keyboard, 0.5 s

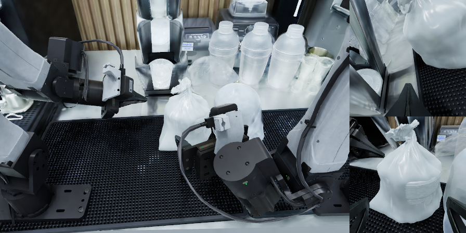R 53 349 352, -43 15 89, 90 2 43, 98. L -82 340 464, 89 36 29, 4 57 -82, 0. Camera 427, 0 65 76, 100 0 0

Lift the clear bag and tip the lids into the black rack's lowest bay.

L> d5 f9 w2 i1 e2
